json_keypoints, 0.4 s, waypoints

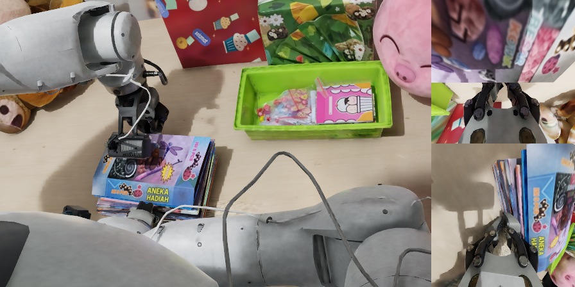R 322 149 10, 57 29 -77, 82 -21 53, 0. L 497 169 29, -6 1 -100, 0 100 1, 0. Camera 4 -212 741, 53 28 -80, 16 -96 -24
{"right": {"points": [254.0, 114.2, 102.3, 314.2, 151.4, 4.9, 330.7, 147.2, 15.5]}, "left": {"points": [504.4, 167.9, 148.9, 496.7, 178.5, 29.2, 496.7, 158.5, 29.1]}}

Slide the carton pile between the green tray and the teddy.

{"right": {"points": [271.1, 112.7, 102.8, 330.5, 150.3, 5.0, 347.4, 146.0, 15.8]}, "left": {"points": [528.1, 168.1, 174.3, 523.0, 178.2, 54.4, 522.9, 158.2, 54.4]}}
